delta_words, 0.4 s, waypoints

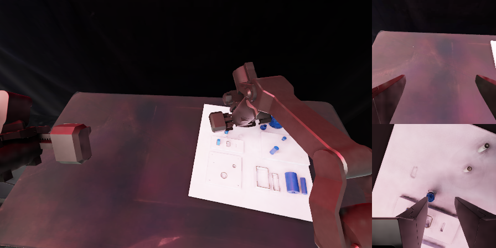R 154 477 312, -5 96 27, 99 0 17, 33. L -257 271 172, 4 66 75, 100 -1 -4, 86. Camera 545, -2 83 56, 100 3 0

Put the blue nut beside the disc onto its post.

R right 105 down 18 away 17 tipaway 9 cw 13 tipleft 1 open 1 L right 0
